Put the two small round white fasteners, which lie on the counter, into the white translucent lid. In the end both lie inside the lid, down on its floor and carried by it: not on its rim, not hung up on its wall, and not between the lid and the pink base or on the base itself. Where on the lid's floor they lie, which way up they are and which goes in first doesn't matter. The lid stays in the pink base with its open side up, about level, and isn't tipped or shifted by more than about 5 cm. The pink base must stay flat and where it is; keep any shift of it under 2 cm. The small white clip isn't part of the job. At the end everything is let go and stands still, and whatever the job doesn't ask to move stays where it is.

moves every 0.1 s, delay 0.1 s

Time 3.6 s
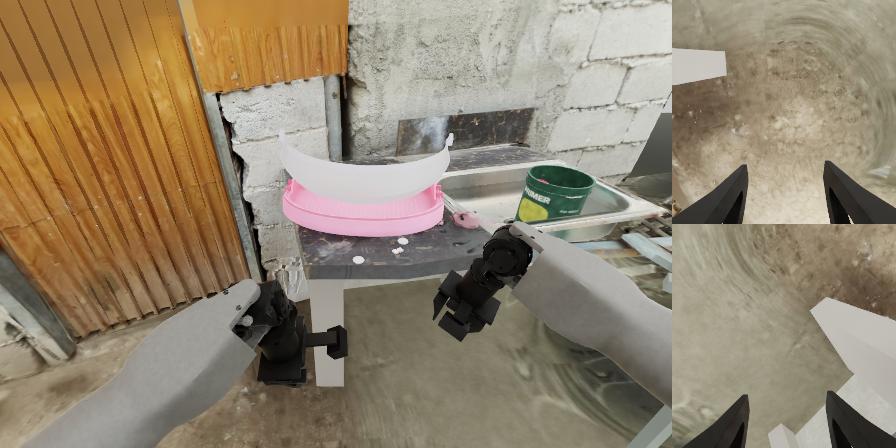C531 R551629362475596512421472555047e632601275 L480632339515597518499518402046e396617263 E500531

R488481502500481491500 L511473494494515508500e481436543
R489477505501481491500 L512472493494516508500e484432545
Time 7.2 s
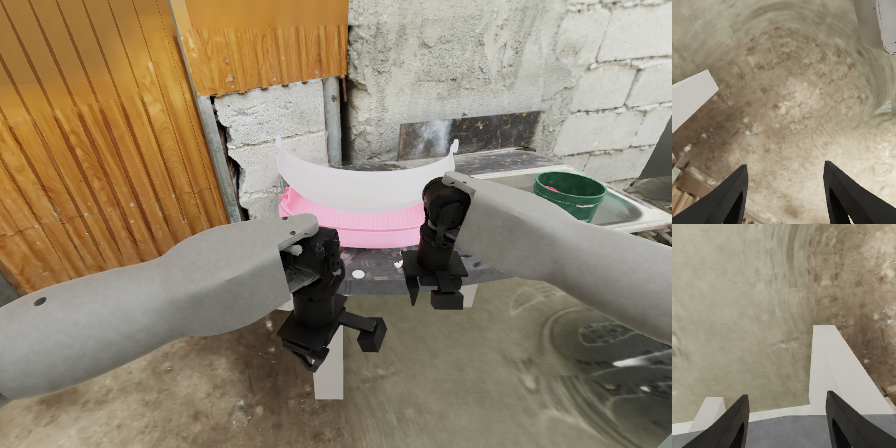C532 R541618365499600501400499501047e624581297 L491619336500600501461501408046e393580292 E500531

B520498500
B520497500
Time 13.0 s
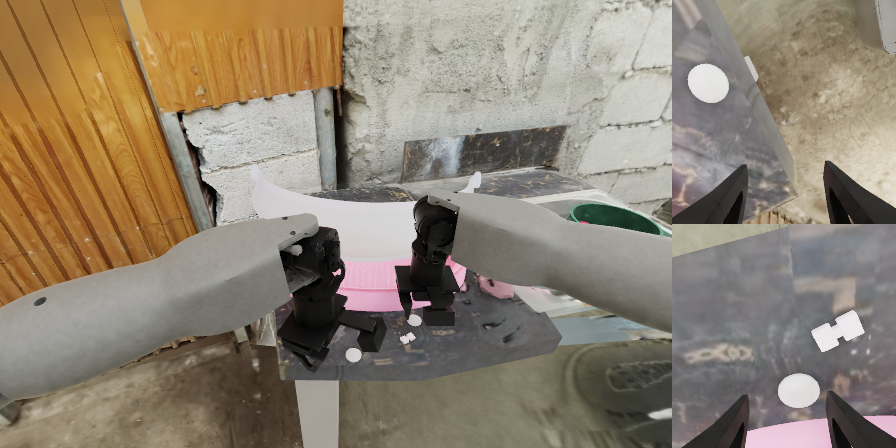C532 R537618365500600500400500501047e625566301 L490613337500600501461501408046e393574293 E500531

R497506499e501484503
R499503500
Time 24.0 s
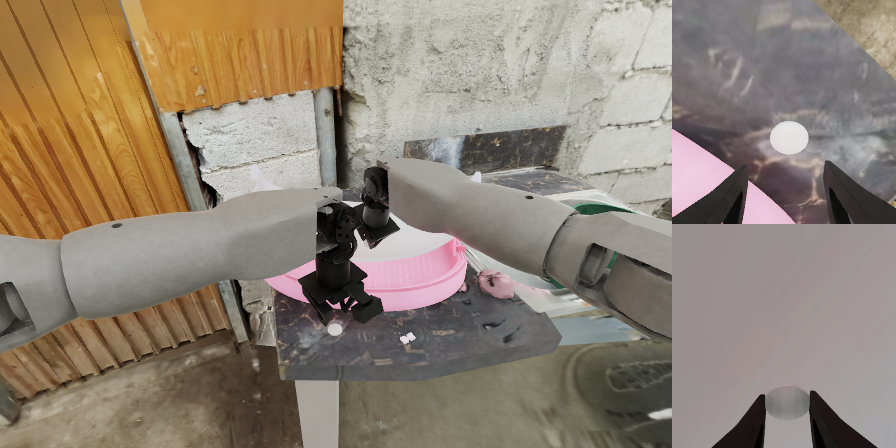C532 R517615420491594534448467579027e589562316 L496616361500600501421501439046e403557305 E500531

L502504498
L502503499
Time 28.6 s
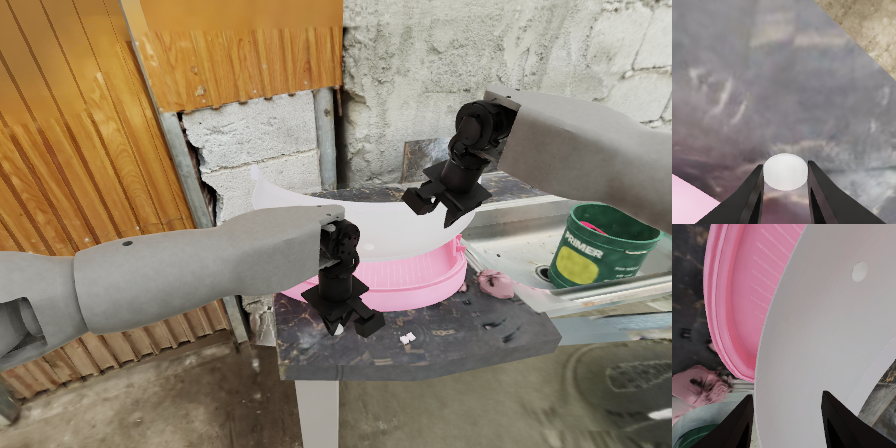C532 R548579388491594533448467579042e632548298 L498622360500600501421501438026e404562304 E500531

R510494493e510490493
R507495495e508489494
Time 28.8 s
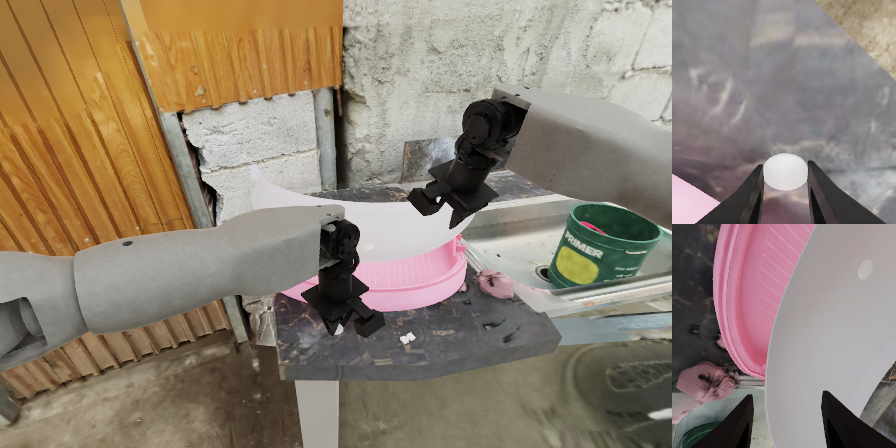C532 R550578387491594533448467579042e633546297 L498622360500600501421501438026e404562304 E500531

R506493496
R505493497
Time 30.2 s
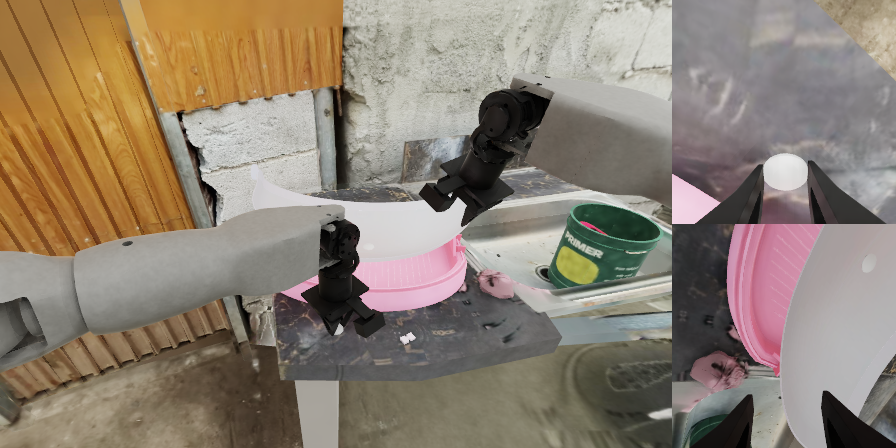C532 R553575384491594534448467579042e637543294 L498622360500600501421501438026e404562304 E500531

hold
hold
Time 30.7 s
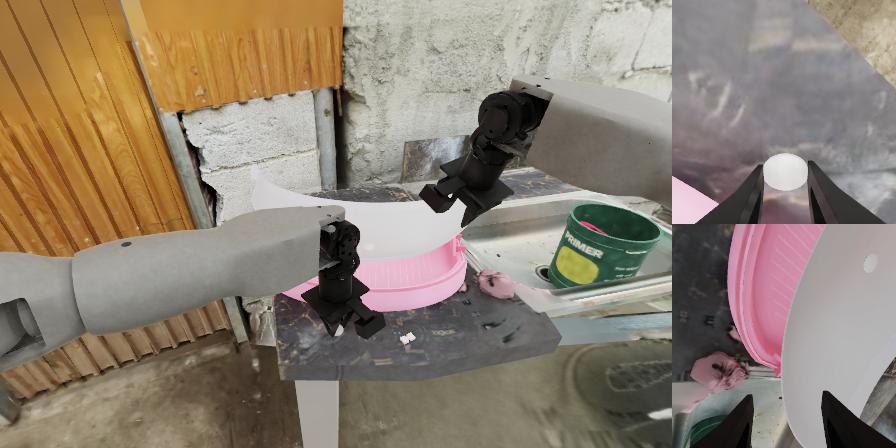C532 R553575384491594534448467579042e637543294 L498622358500600501422501438026e403562304 E500531

L500445512506494498490
L503440529508493497490
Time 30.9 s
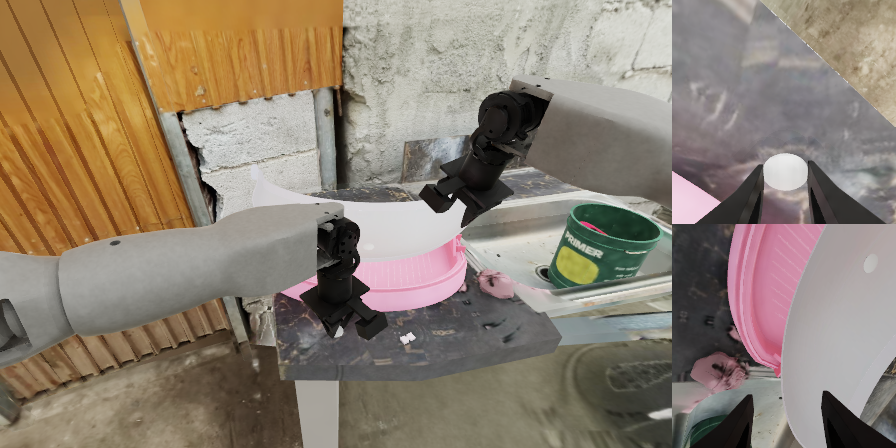C532 R553575384491594533448467579042e637543294 L497614358501600504425504434026e402559304 E500531

L505446536507494497490
L505462538505494498490
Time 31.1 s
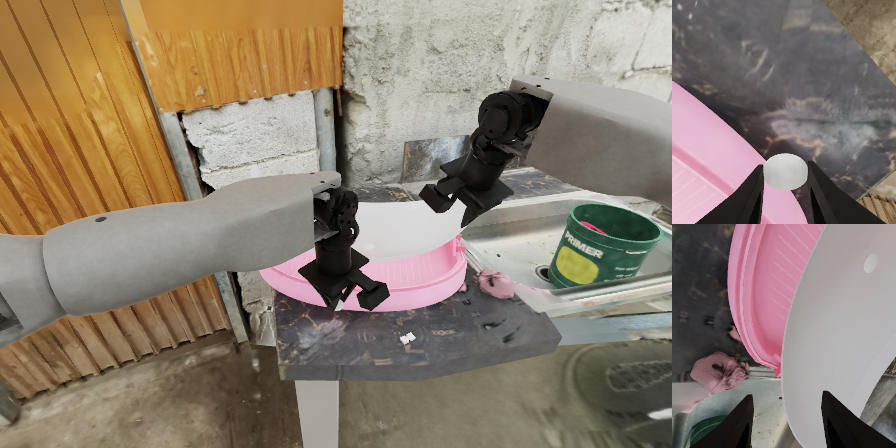C532 R553575384491594533448467579042e637543294 L498605364503600508427508432026e403555304 E500531

L507471535505496498490e515477511
L508478530504497498490e514479509
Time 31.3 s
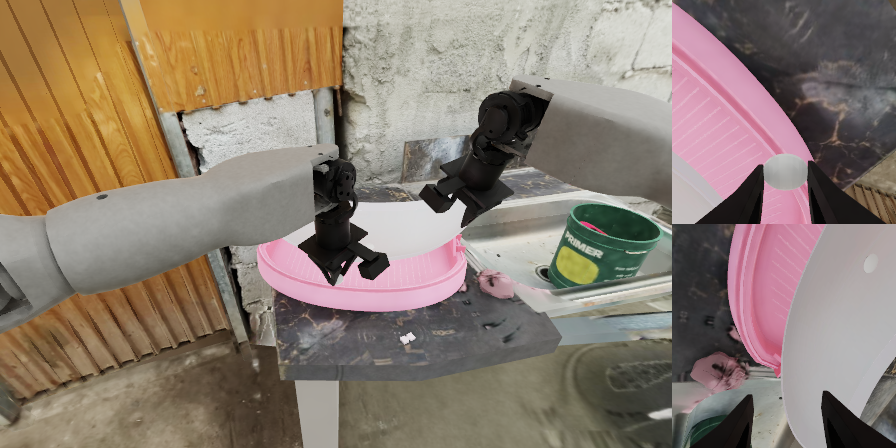C532 R553575384491594533448467579042e637543294 L498599371504599512430511429026e405552306 E500531

L506481533504496499490
L507478539505496498490
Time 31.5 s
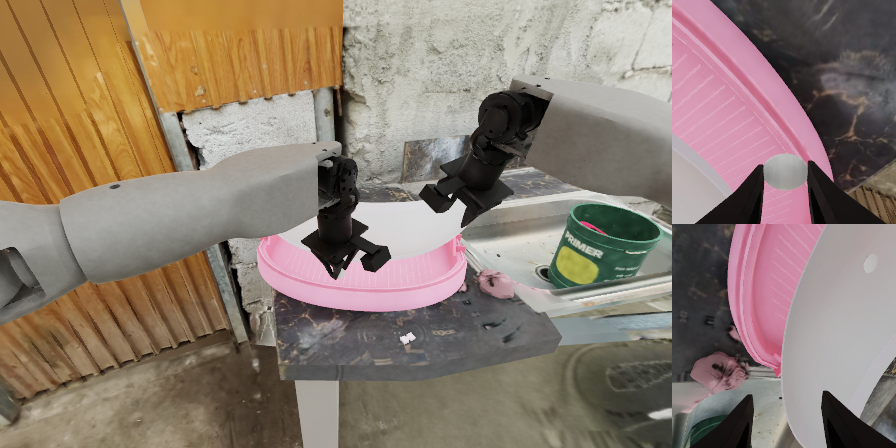C532 R553575384491594533448467579042e637543294 L499598378504599514433513427026e408549308 E500531

L508484536505497498490
L507492535504497499490
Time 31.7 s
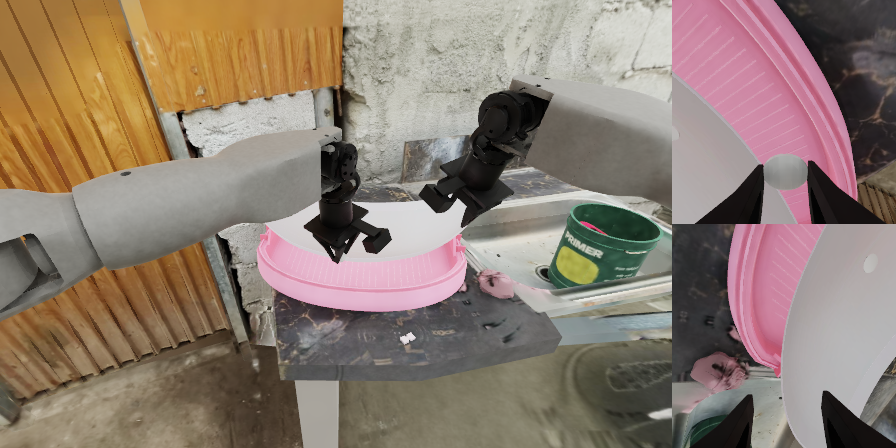C532 R553575384491594533448467579042e637543294 L500596384505599516435516426026e411548309 E500531

L507496537504496499490
L507498536504496498490
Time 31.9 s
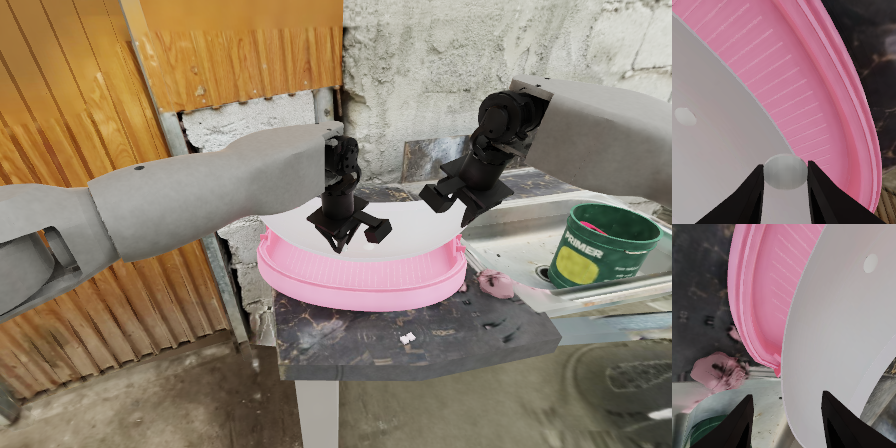C532 R553575384491594533448467579042e637543294 L500595391505598519437518425026e414548311 E500531

L508504533504497498490
L507510532504497498490
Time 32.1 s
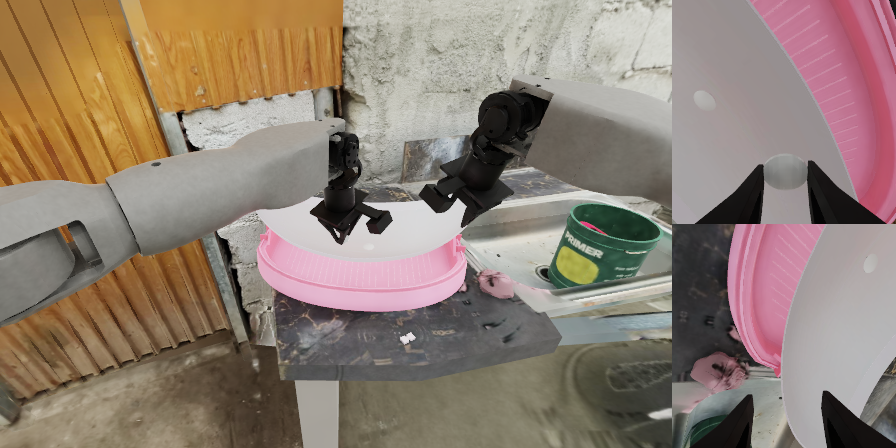C532 R553575384491594533448467579042e637543294 L501595398506597522439522423026e418549313 E500531

L507511531504496499490
L507515528503496499490
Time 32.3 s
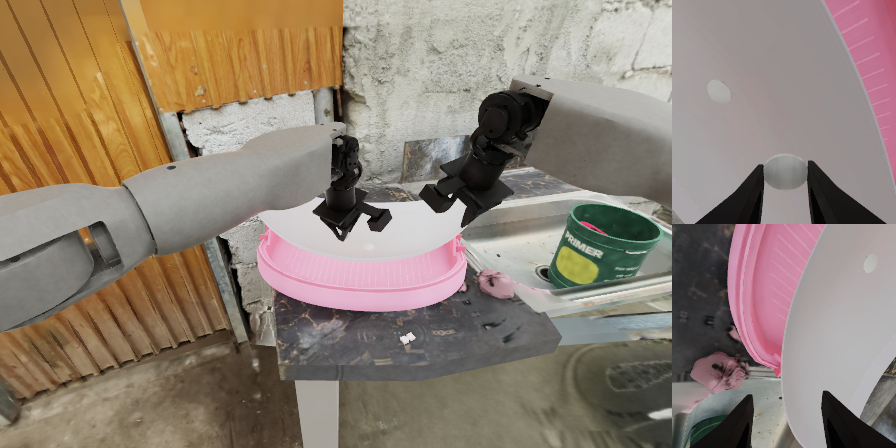C532 R553575384491594533448467579042e637543294 L502599406507596526443525422026e423551315 E500531

L507517527503497498490
L506517524503497498490e520517505
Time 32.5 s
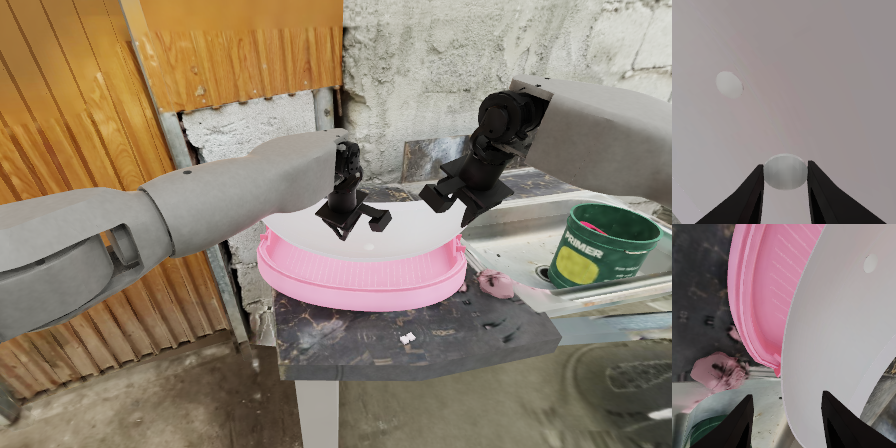C532 R553575384491594534448467579042e637543294 L503602410507596528444527421026e425553315 E500531

L504510515e513514503
L505509511501498499490
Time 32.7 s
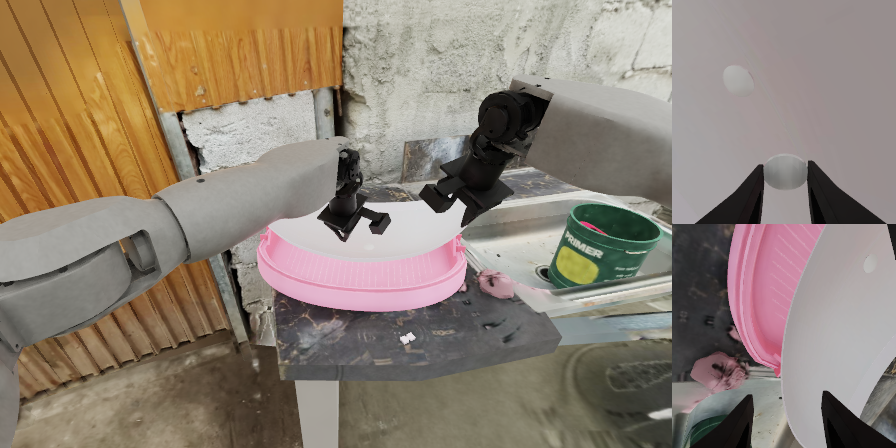C532 R553575384491594534448467579042e637543294 L503607415507595530447529420026e429557316 E500531

L505508511502499499490
L504506511503499499490
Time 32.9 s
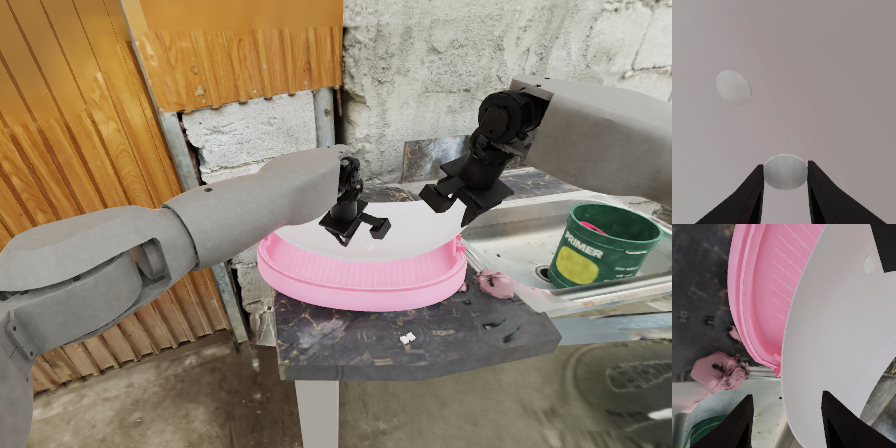C532 R553575384491594534448467579042e637543294 L504610416507595530447529420026e430559316 E500531

L503504509
L503502508501499499490
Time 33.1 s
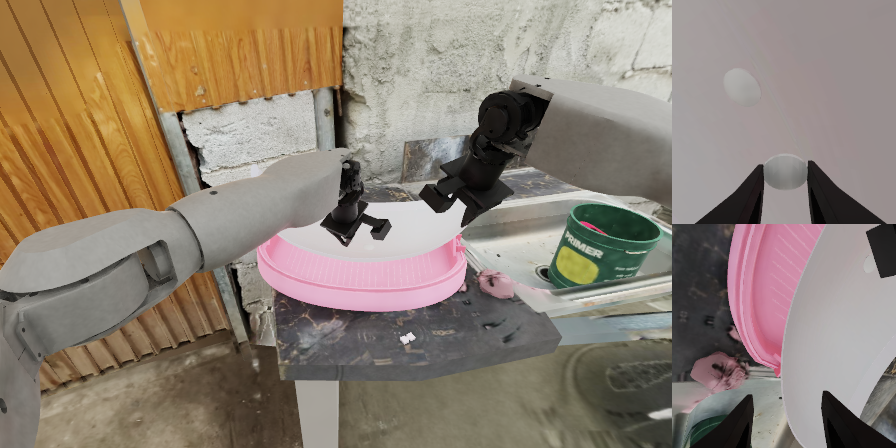C532 R553575384491594534448467579042e637543294 L504611418507594532448531420026e431560317 E500531

L503502506
L504501505501499500490
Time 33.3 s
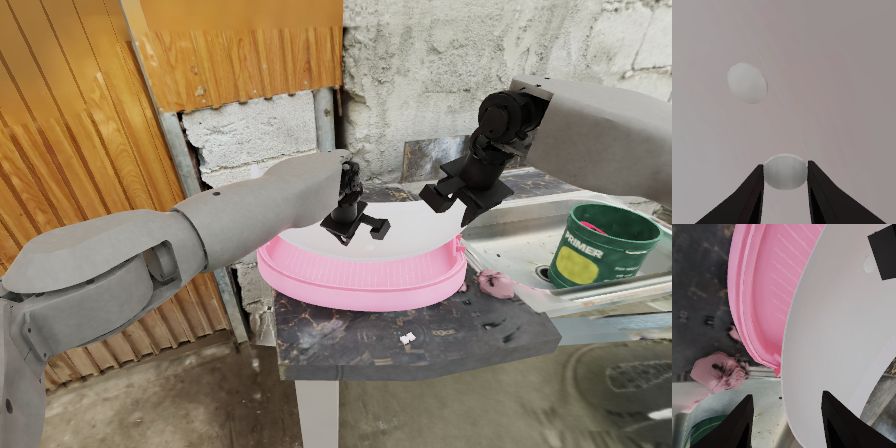C532 R553575384491594534448467579042e637543294 L504612420507594533449532420026e432560317 E500531

L503500506
L503499506501499499490
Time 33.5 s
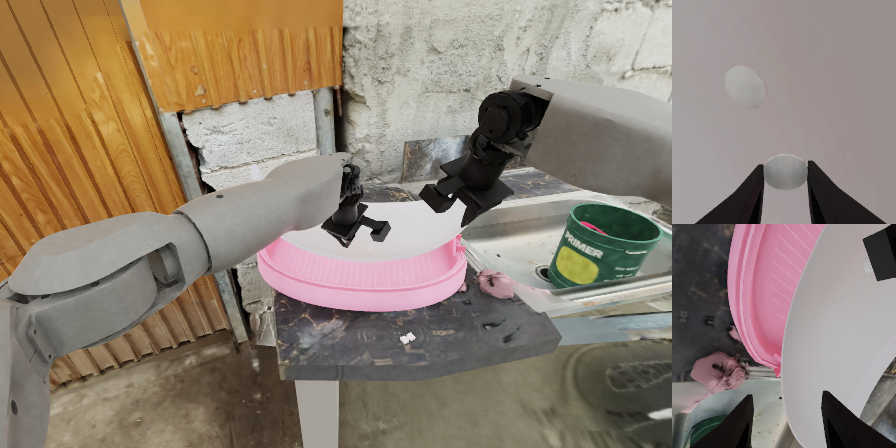C532 R553575384491594534448467579042e637543294 L504614421507594533449532420026e433561317 E500531

L503499505
L502497503
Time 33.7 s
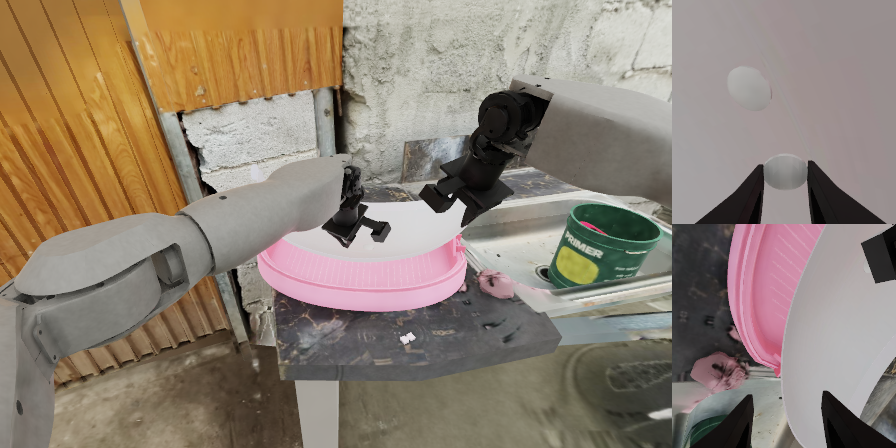C532 R553575384491594534448467579042e637543294 L504615421507594533450532420026e434562317 E500531

L503495502
L503493502
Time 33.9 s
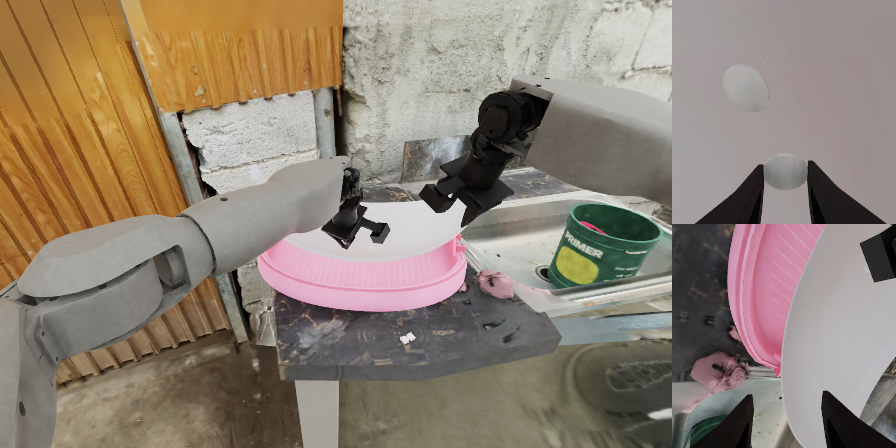C532 R553575384491594534448467579042e637543294 L504616421507594533450532419026e434562317 E500531

L503492502
L503492501
L503493501
L503495501
L502496501
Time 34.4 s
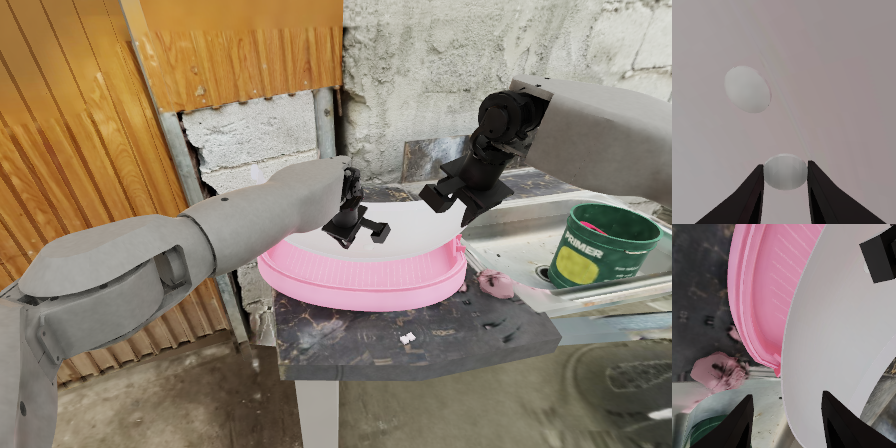C532 R553575384491594534448467579042e637543294 L504616421507594533450532419026e435562317 E500531

L501497500
hold
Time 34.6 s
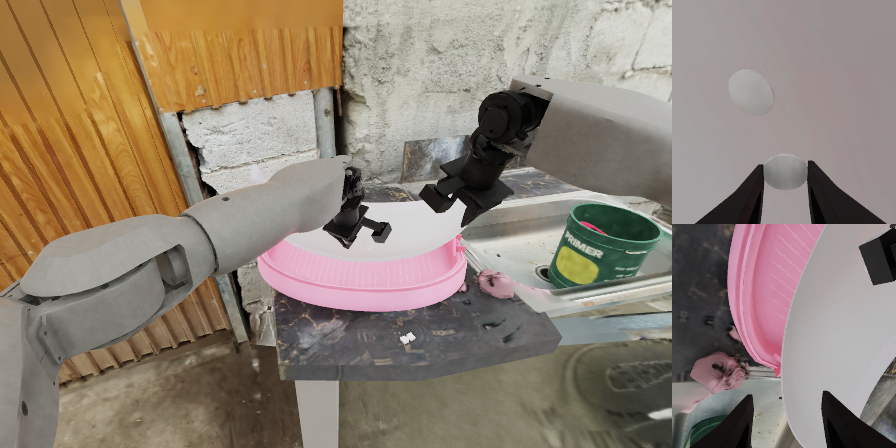C532 R553575384491594534448467579042e637543294 L505615422507594533450532420026e435562317 E500531

hold
hold
L499500500501499500516
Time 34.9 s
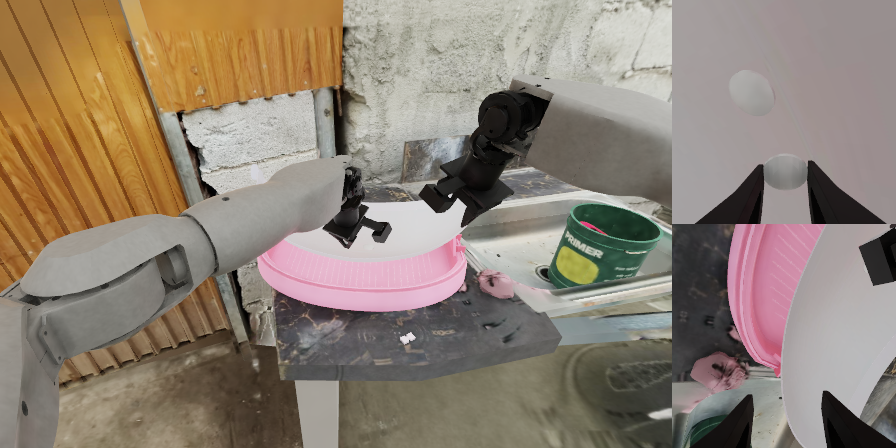C532 R553575384491594534448467579042e637543294 L505615422507594533450532420026e435562317 E500531

L499500500501499500516
L499500500500500500512
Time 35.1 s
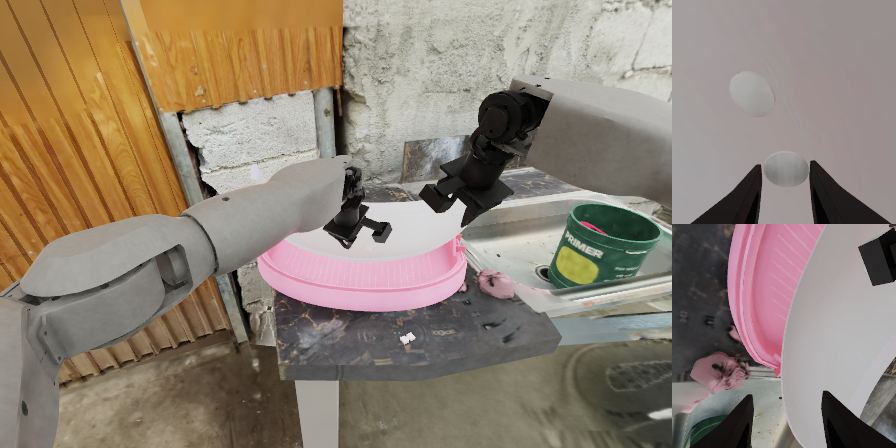C532 R553575384491594534448467579042e637543294 L505615421508594533450533420034e435562317 E500531

L498500501
hold
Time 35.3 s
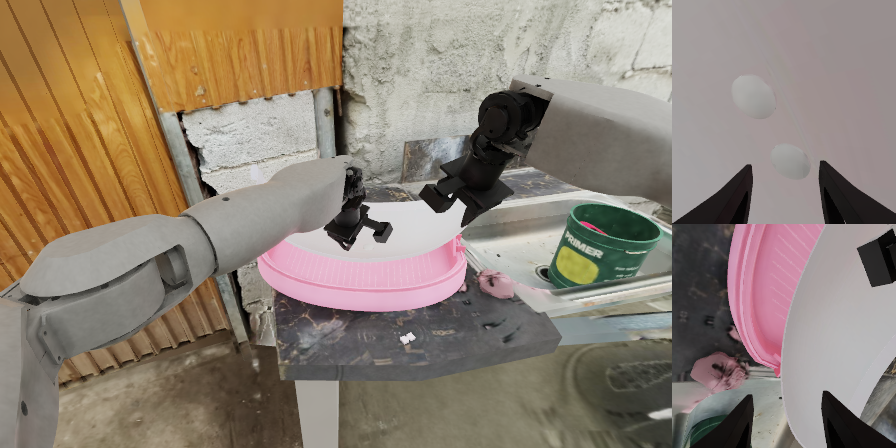C532 R553575384491594534448467579042e637543294 L506615421508594534450533420040e435562317 E500531

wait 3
L499486500
L499472499
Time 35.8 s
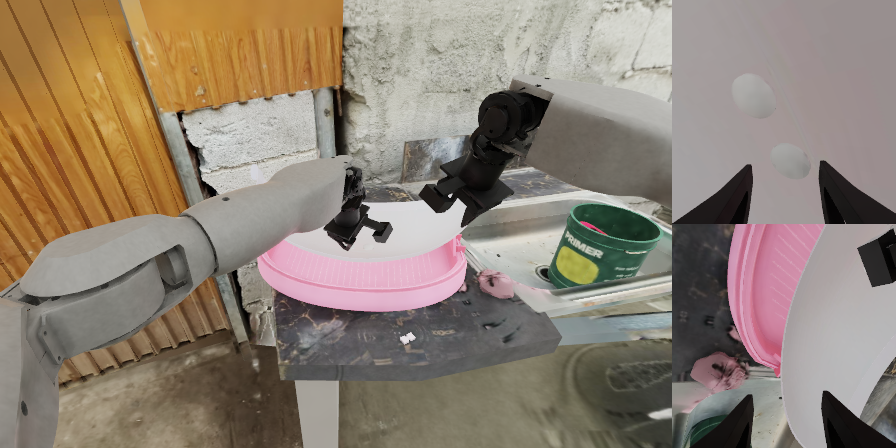C532 R553575384491594534448467579042e637543294 L505615421507594533450532419040e435561317 E500531

L500452499
L502438499
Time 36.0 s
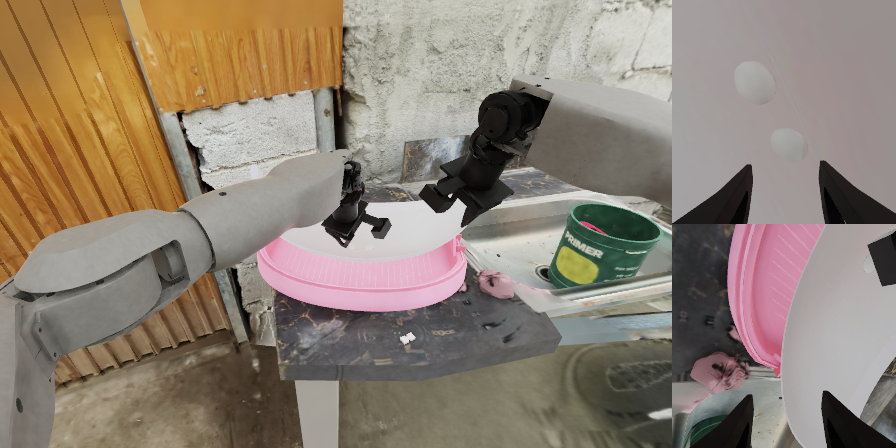C532 R553575384491594534448467579042e637543294 L504608421507594533450531419040e434558317 E500531

L503456500
L503481501
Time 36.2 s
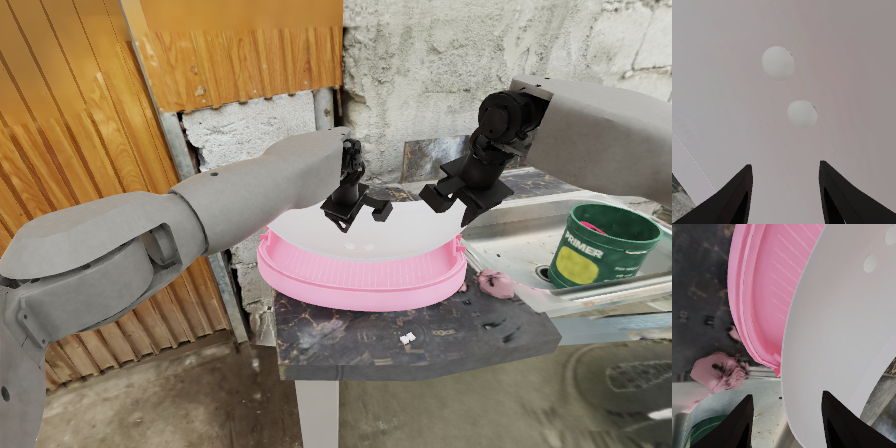C532 R553575384491594534448467579042e637543294 L504598421507594533450532420040e433555318 E500531

L502499499
L501509497
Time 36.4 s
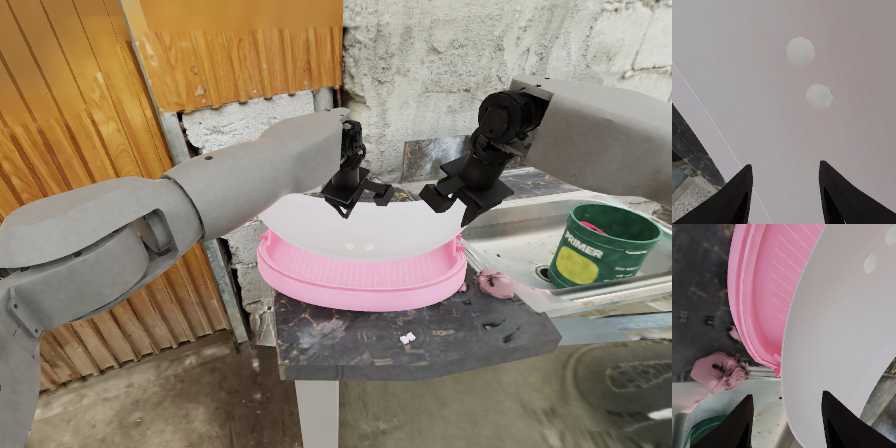C532 R553575384491594534448467579042e637543294 L505594422508593535450534420040e433552318 E500531

L501505498
L502501499
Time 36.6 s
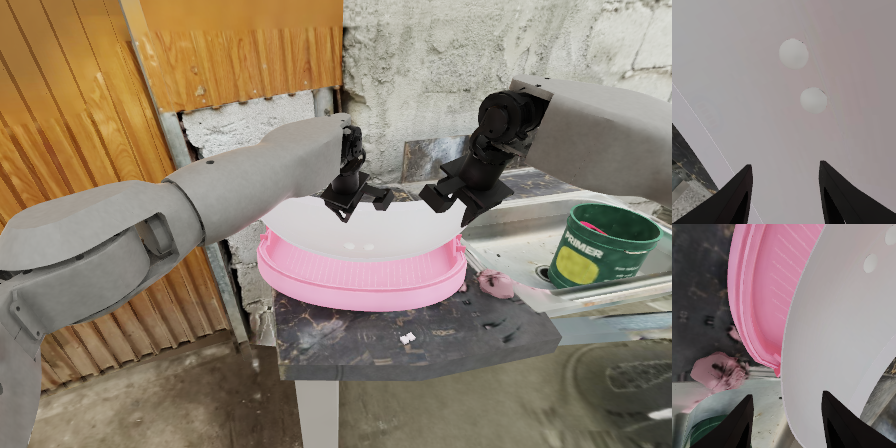C532 R553575384491594534448467579042e637543294 L505595421507594534450533420040e433553318 E500531

L502500499
hold
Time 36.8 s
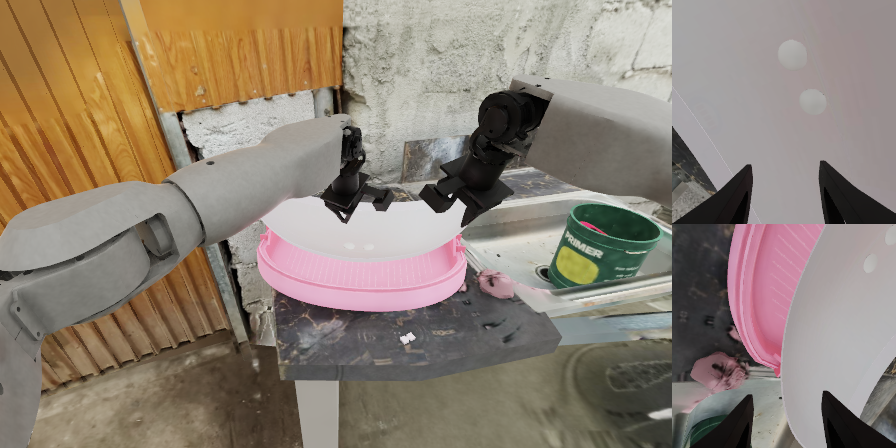C532 R553575384491594534448467579042e637543294 L505596421508594534450533420040e433553318 E500531

hold
hold
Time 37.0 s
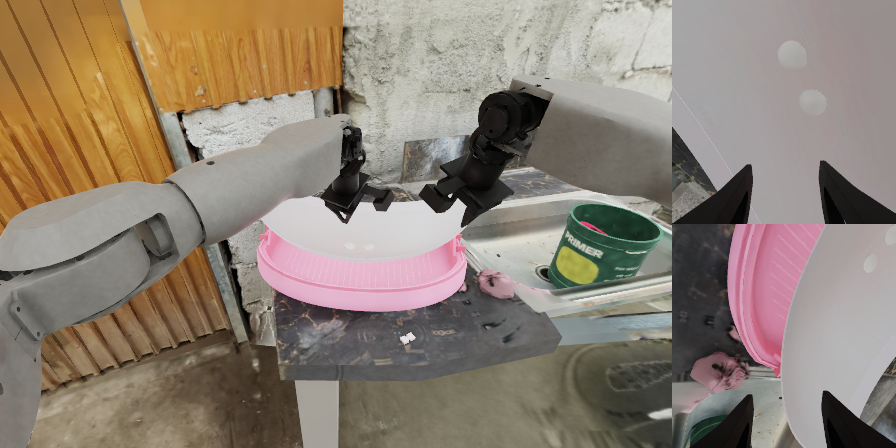C532 R553575384491594534448467579042e637543294 L505596421508594534450533420040e433553318 E500531

hold
hold
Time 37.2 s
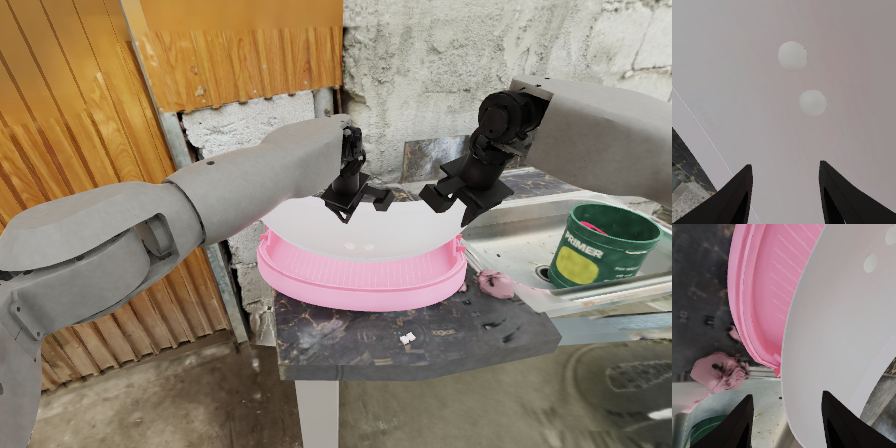C532 R553575384491594534448467579042e637543294 L505596421508594534450533420040e433553318 E500531

hold
hold
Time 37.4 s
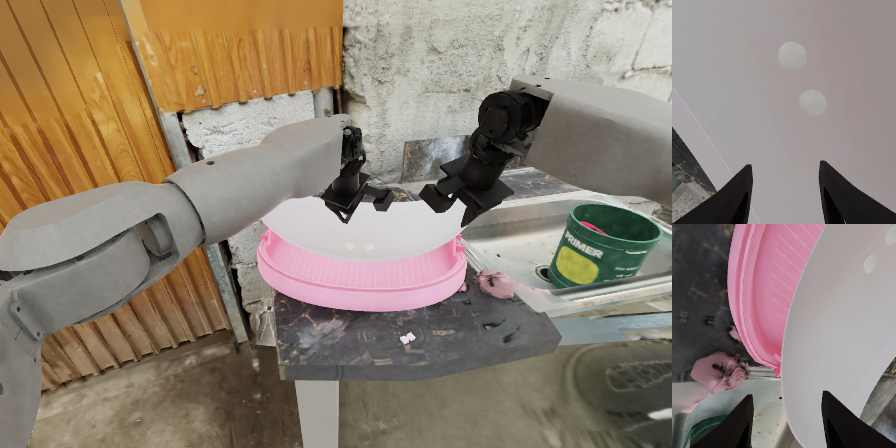C532 R553575384491594534448467579042e637543294 L505596421508594534450533420040e433553318 E500531

hold
hold
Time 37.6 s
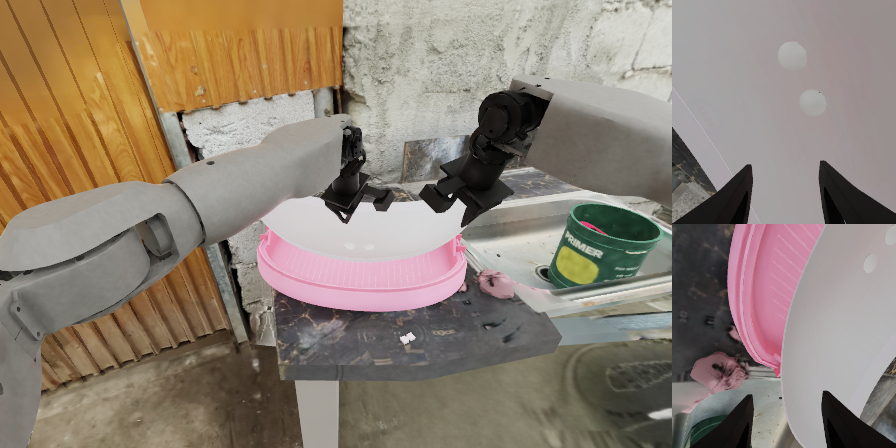C532 R553575384491594534448467579042e637543294 L505596421508594534450533420040e433553318 E500531

hold
hold
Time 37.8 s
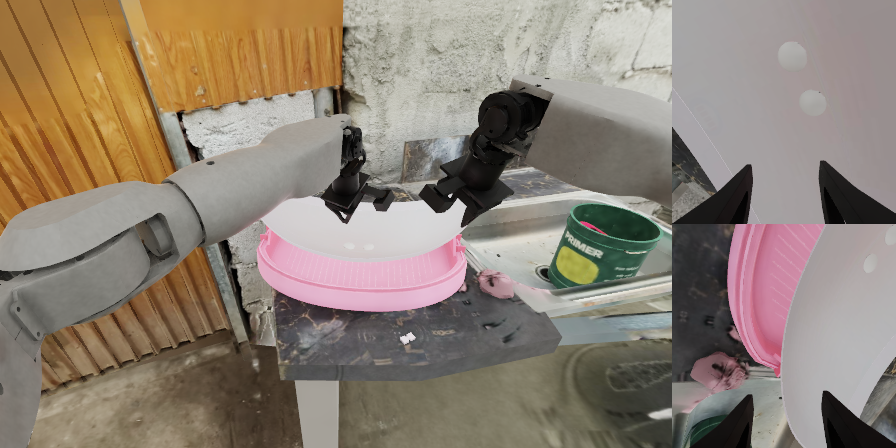C532 R553575384491594534448467579042e637543294 L505596421508594534450533420040e433553318 E500531

done
